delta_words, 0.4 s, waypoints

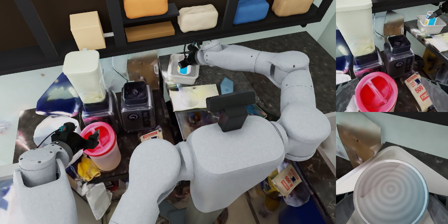R 88 830 915, -42 71 57, 80 0 60, 73. L -287 698 415, 13 56 82, 99 1 -16, 83. Camera 1168, 0 81 58, 100 0 0

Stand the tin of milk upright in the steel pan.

R left 1 down 25 near 1 tipaway 0 close 13
